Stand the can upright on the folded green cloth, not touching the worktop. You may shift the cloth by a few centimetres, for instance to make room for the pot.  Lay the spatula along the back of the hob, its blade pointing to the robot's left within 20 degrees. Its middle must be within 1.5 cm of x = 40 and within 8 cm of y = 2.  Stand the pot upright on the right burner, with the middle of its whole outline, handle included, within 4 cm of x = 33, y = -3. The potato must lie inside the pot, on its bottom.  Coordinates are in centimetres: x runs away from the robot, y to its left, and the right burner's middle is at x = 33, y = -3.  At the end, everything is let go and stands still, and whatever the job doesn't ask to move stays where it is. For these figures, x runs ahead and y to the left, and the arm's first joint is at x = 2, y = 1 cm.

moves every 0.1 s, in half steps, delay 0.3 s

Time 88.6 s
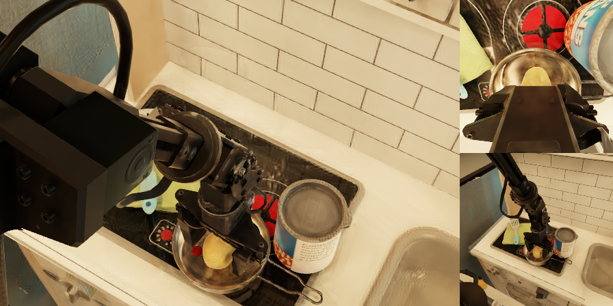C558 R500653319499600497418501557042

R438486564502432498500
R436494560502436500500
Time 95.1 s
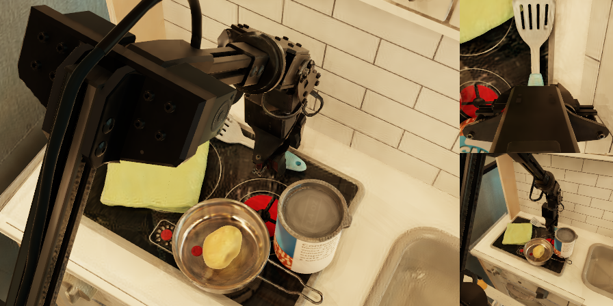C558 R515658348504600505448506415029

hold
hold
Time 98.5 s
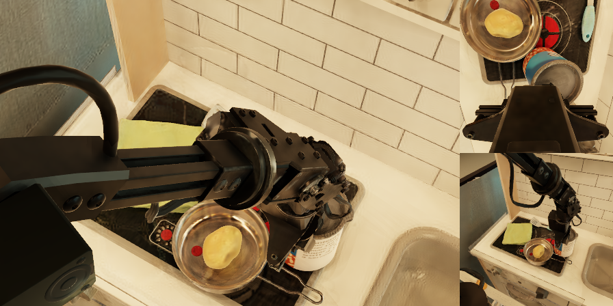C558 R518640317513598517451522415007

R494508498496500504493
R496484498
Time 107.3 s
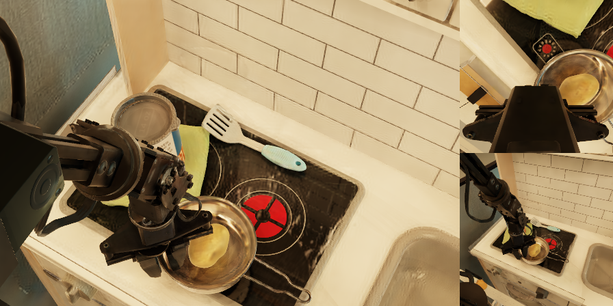C558 R485651314500600499406499467009

R500496504
R500496502
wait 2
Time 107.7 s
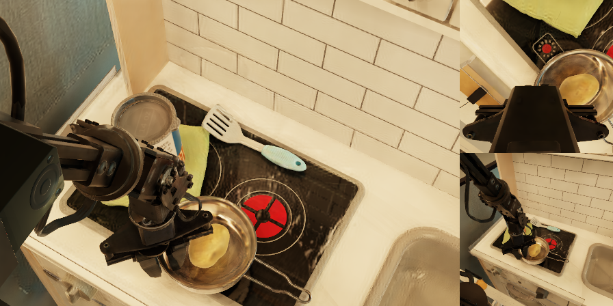C558 R485651314500600499406500467009

hold
hold
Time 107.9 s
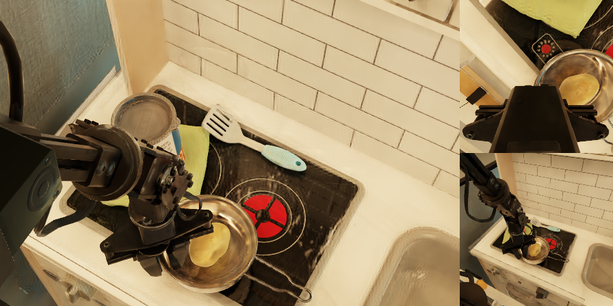C558 R485651315501600499406500467009

R515500515
R528500532
R550502555
R564508568502500500491
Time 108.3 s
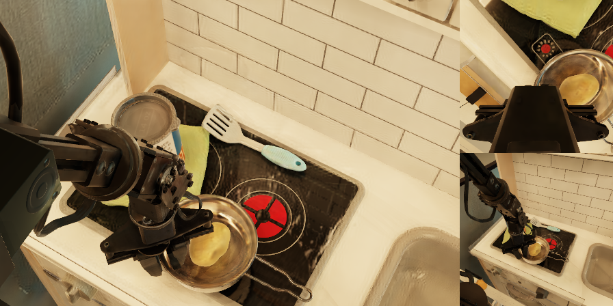C558 R485651314500600498406500467009

R558520558
R543528543
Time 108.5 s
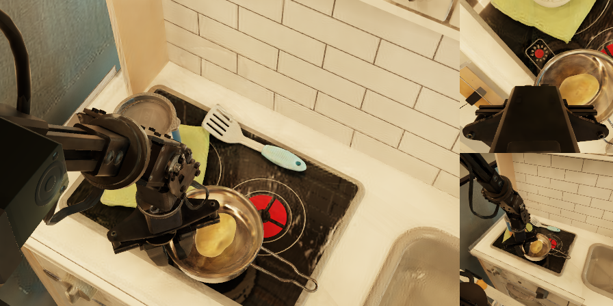C558 R489650320500600499406500467009

R521532519
R508530507
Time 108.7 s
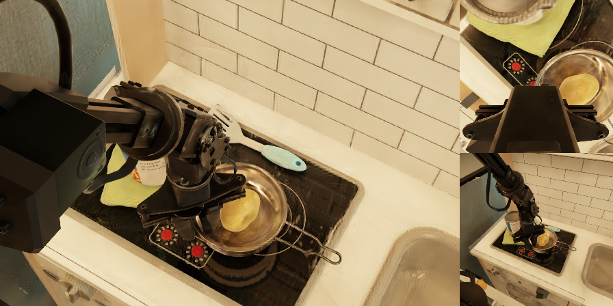C558 R496651327501600501406501467009

R502518500500498500514
R504508502502498500511
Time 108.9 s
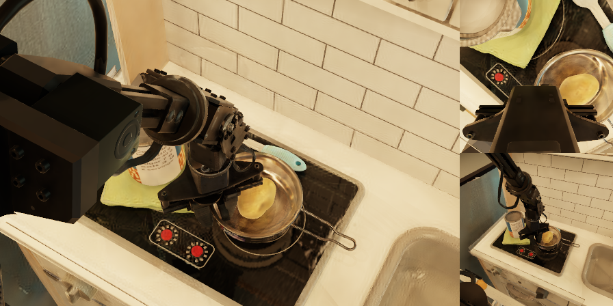C558 R498654329501600499406500467009

R504504502502500500509
R504504502
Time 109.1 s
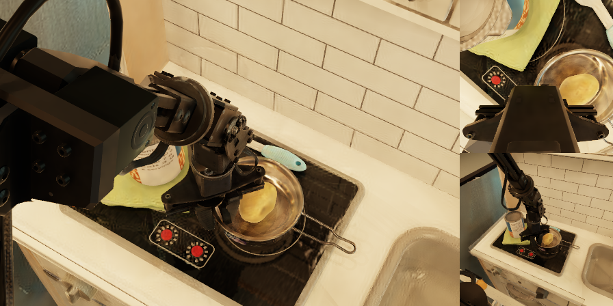C558 R498656329500600499406500467011

R504504502
R504504502
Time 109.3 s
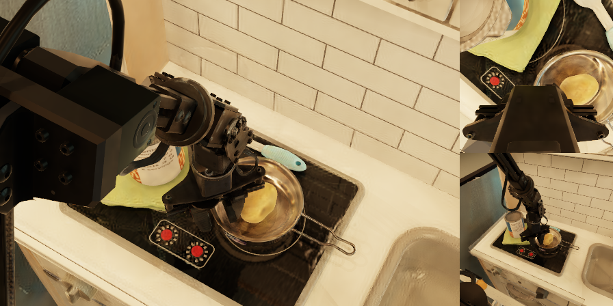C558 R498656329500600499406500466019

R502504500
hold
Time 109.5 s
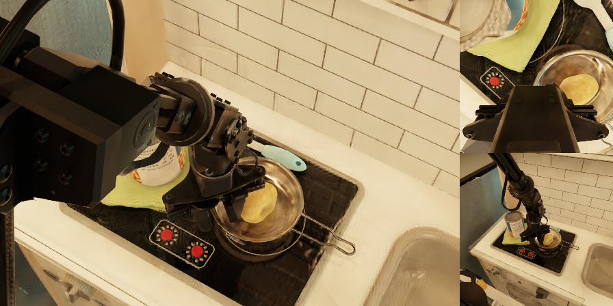C558 R498656329501600499406500466019

hold
hold
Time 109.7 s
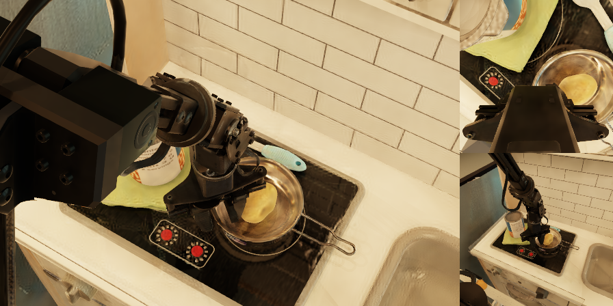C558 R498656329501600500406501467019

hold
R500480500
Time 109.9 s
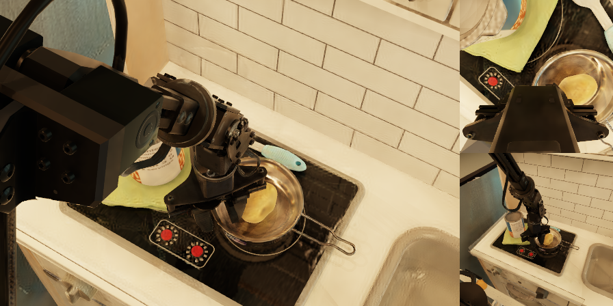C558 R498656329501600500406501466019

R500460500
R504422496500500500510
R510392497504498498510
R514392495506500496506
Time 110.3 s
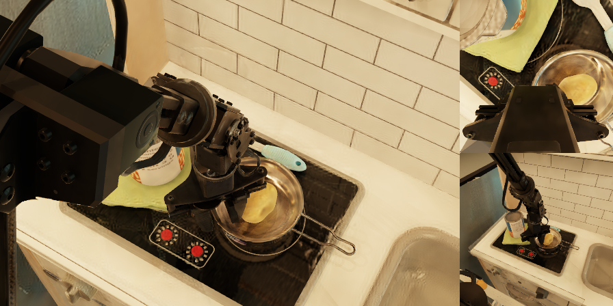C558 R498654328500600499406500466019

R516404493
R512432493
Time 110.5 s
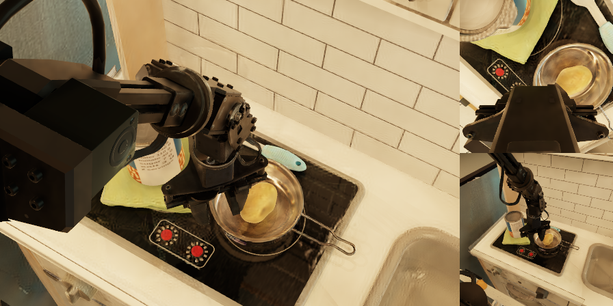C558 R499642328500600499406500466028

R510452495
R504476496
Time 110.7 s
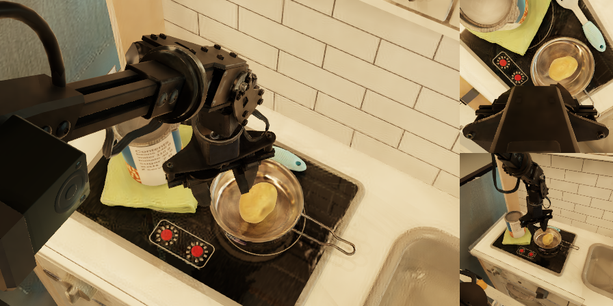C558 R500635327500600500406500466029

R502488496
R500494496
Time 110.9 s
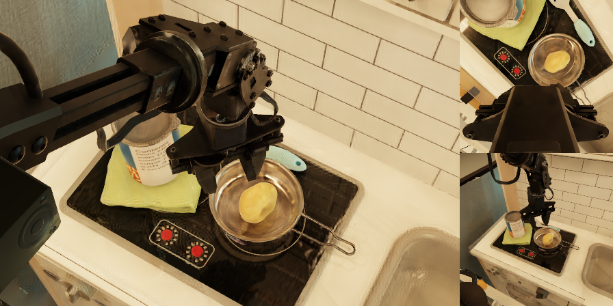C558 R501631327501600501406501466029

R500494498
R500496496
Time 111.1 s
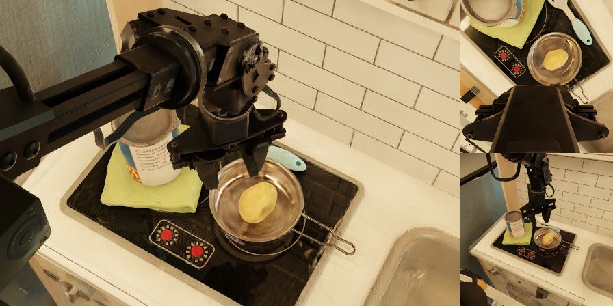C558 R501630327501600501406501466029

R500496496
R500496498
hold
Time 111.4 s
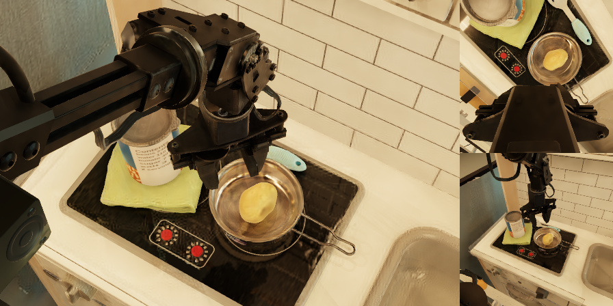C558 R501630327501600501406501466029

hold
hold
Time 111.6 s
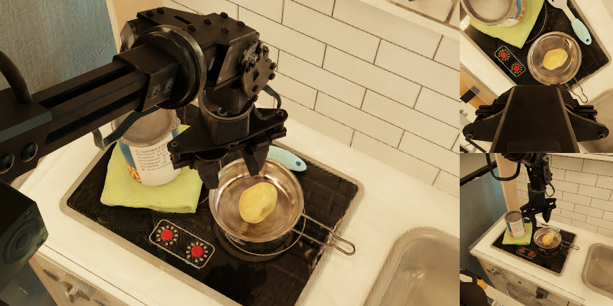C558 R501629327501600501406501466029

hold
hold
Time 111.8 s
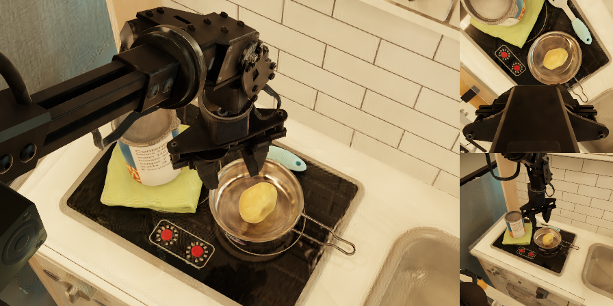C558 R501629327501600501406501466029

hold
hold
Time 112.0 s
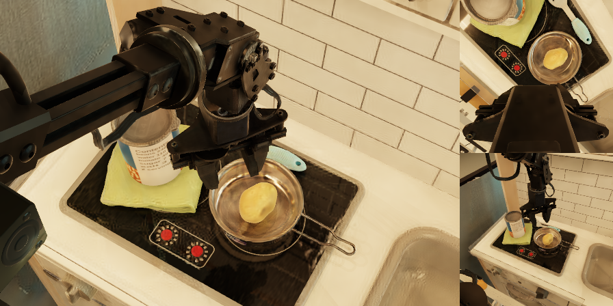C558 R501629327501600501406501466029

hold
hold
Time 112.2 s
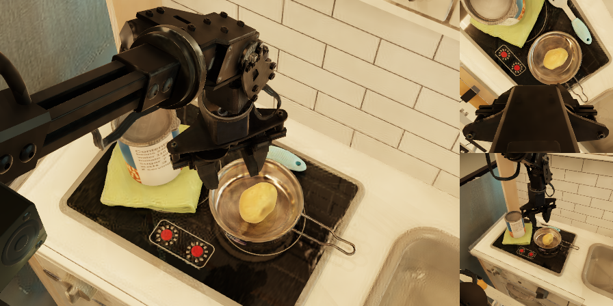C558 R501629327501600501406501466029

hold
hold
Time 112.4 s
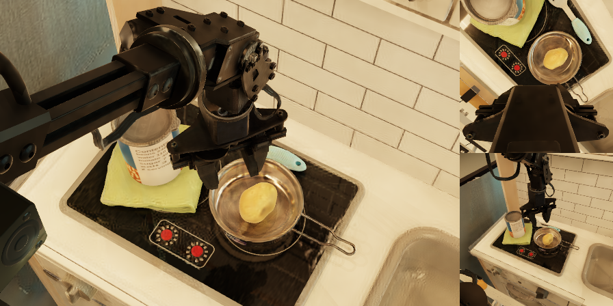C558 R501629327501600501406501466029

hold
hold
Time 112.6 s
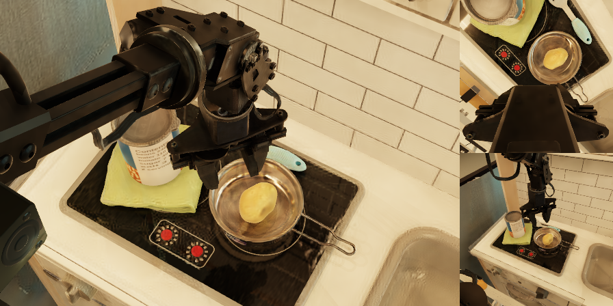C558 R501629327501600501406501466029

done
